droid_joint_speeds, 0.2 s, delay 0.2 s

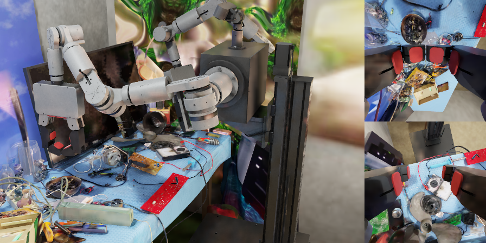R joints 42 110 87 71 -154 -82 16, 241 -209 147, -35 13 -93, 26 96 4, 106. L joints -165 -82 124 -61 -43 124 57, 525 410 191, 0 0 -100, -100 0 0, 0. Camera -420 1593 866, 35 -87 -34, -93 -37 0

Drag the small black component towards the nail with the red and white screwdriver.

[0.15, 0.00, 0.00, 0.21, -0.06, 0.11, -0.23, 0.01, 0.00, 0.00, 0.00, 0.00, 0.00, 0.00, 0.00, 1.00]
